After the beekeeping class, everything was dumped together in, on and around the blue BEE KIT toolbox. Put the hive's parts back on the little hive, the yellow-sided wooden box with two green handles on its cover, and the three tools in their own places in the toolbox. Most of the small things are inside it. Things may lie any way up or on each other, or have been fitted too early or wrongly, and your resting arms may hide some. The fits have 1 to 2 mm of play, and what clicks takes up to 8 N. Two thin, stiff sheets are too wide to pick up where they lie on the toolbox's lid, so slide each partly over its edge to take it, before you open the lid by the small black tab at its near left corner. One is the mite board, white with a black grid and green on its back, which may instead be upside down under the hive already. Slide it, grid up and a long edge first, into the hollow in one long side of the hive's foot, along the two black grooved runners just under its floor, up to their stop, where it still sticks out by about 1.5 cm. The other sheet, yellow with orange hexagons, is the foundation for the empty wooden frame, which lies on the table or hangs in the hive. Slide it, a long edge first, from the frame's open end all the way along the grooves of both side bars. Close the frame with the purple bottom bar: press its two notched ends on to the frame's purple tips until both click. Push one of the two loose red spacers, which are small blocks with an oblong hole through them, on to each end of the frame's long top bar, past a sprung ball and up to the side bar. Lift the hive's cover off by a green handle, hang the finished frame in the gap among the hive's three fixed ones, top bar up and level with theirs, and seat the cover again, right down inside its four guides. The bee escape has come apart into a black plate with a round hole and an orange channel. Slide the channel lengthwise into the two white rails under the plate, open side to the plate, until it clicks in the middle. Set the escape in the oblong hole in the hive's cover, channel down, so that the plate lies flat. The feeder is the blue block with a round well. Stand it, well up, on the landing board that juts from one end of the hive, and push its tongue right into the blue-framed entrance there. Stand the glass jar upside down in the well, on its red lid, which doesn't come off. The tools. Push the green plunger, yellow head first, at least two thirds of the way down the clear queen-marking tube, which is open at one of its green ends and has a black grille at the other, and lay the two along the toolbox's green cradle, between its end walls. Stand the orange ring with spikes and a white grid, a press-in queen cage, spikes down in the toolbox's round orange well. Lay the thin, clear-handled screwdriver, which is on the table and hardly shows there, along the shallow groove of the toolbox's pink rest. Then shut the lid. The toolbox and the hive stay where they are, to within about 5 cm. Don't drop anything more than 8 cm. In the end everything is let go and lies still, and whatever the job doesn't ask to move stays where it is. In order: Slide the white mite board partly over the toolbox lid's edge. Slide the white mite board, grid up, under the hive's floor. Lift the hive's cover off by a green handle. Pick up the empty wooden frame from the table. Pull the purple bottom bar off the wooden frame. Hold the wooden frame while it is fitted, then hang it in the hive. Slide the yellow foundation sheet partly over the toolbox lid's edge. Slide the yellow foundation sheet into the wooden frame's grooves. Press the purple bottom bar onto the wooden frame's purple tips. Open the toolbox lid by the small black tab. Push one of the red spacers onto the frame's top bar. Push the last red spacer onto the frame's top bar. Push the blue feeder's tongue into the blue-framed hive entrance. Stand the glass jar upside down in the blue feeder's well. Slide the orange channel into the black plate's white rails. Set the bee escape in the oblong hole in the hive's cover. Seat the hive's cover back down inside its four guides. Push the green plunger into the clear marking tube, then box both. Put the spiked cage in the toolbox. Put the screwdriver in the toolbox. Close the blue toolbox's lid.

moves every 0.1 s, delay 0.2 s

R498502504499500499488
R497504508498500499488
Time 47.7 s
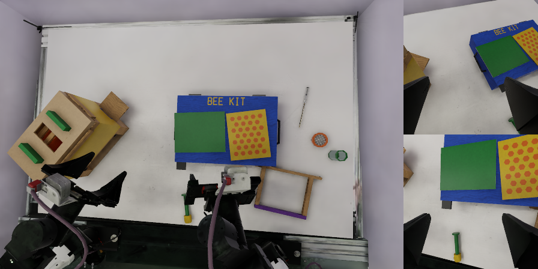C582 R489664240477556580595531505102 L424652247543525587590488459102

R494509516497500497491
R492509524496499496500
R489508533496499495500
R485504540497498495500
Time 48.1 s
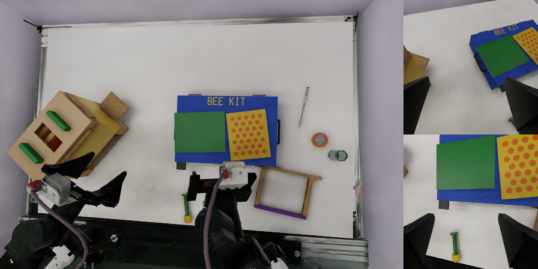C582 R488669241480561577596529503091 L424652247543525587590488459102

R487497534500498498500
R486497535500497498500
R486498537499497497500
R484498542499497496500
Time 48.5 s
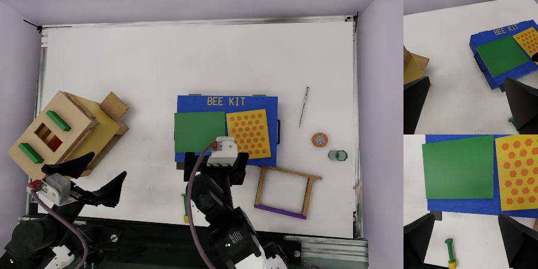C582 R486676250484569570598522500091 L424652247543525587590488459102

R484504544497497495500
R486508541496497494500
R486508542495498493500
R487509542495498492500
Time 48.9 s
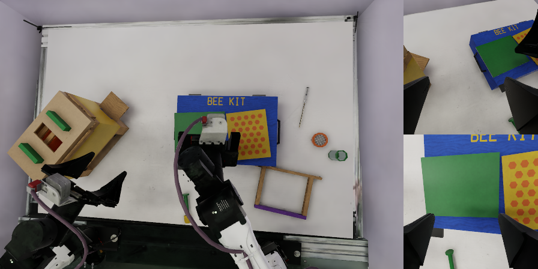C582 R482680262487574566598517500091 L424652247543525587590488459102

R488511541494498492500
R491512537493498492500
R496507526495498493500
R497505521495498494500
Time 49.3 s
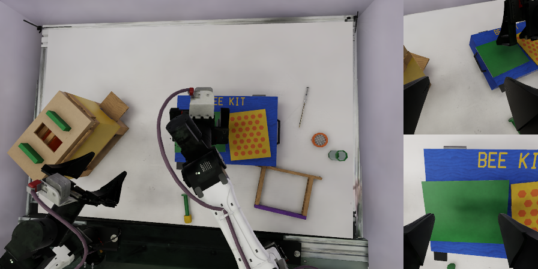C582 R477684274490578561599512501091 L424652247543525587590488459102

R498503516496498494500
R497501518497498495500
R499503516497499496500
R501503512497499496500
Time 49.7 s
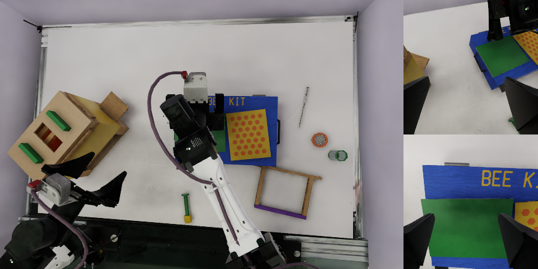C582 R475688283494583556600506501091 L424652247543525587590488459102

R502501510497499496500
R501499510498499497500
R501499509498499497500
R501500509498499497500
